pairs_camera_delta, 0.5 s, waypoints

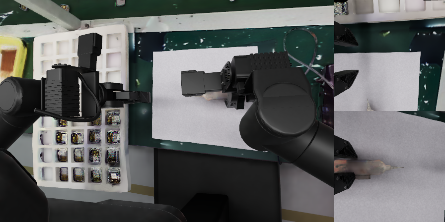R 160 -48 676, 5 11 99, -5 -99 11, 27. L -72 -33 694, 49 0 87, 87 -3 -49, 47. Camera 717, -32 -8 -95

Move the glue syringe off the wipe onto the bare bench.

R: position x=+44 y=+10 z=-35 rotation rx=-5.5 ry=-1.5 rz=-19.6 grip=-27 | L: position x=+0 y=+1 z=+0 rotation rx=+0.1 ry=+0.1 rz=+0.0 grip=-1
